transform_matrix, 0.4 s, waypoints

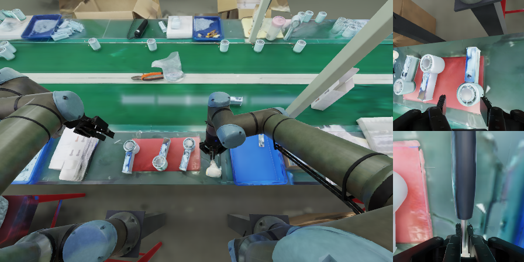R 321 -68 41, -35 -1 -94, 3 -100 0, 9. L 353 373 177, -15 -50 -85, -8 86 -50, 51. Camera 108 4 760, 43 1 -90, 3 -100 0
right matrix: 0.935 0.032 -0.352 0.321 0.030 -0.999 -0.011 -0.068 -0.353 0.000 -0.936 0.041; gripper: 0.009
left matrix: -0.985 -0.084 -0.151 0.353 0.004 0.864 -0.503 0.373 0.173 -0.496 -0.851 0.177; gripper: 0.051

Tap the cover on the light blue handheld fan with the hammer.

right matrix: 0.934 0.033 -0.355 0.321 0.031 -0.999 -0.012 -0.068 -0.355 0.000 -0.935 0.035; gripper: 0.000
left matrix: -0.985 -0.085 -0.152 0.353 0.004 0.864 -0.503 0.373 0.174 -0.496 -0.851 0.176; gripper: 0.050
